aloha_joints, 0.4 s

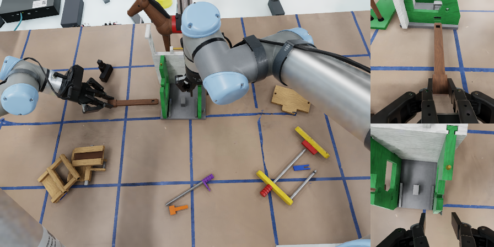R joints 110 -67 92 -120 -92 16, 567 -38 147, 9 0 -100, 6 -100 0, 45. L joints -68 -122 -103 -65 49 118, 604 288 40, 1 -70 -71, -100 -2 1, 26. Camera 175 -20 791, 40 4 -91, -2 -100 -5
[-1.190, -2.122, -1.796, -1.136, 0.856, 2.051, 0.30, 1.918, -1.173, 1.605, -2.102, -1.606, 0.287, 0.51]

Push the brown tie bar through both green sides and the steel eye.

[-1.200, -2.138, -1.771, -1.160, 0.855, 2.065, 0.00, 1.919, -1.192, 1.591, -2.073, -1.606, 0.288, 0.52]
